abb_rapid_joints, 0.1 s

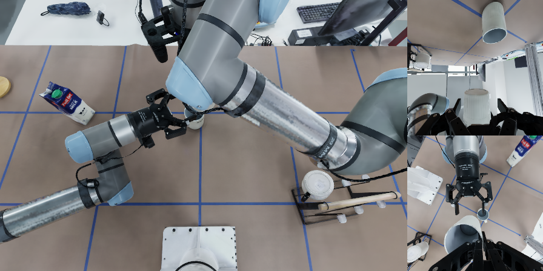R joints 45 -20 88 -125 120 -64, 528 0 360, -2 -1 -100, 89 45 -2, 5. L joints -29 -118 -89 -185 -84 -198, 477 24 294, 48 -87 -14, 88 48 2, 88. Camera 192 -13 795, 35 -1 -94, -1 -100 1
T_ROB_R: MoveAbsJ [45.4,-20.0,88.2,-124.8,120.5,-63.5], vmax, fine, tool0;
T_ROB_R: g_MoveTo 5.2;
T_ROB_L: MoveAbsJ [-28.5,-118.5,-88.5,-184.5,-84.1,-198.5], vmax, fine, tool0;
T_ROB_L: g_MoveTo 87.6;

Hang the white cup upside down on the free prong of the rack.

T_ROB_R: g_MoveTo 0.2;
T_ROB_L: MoveAbsJ [-27.3,-117.3,-90.7,-190.5,-80.3,-198.1], vmax, fine, tool0;
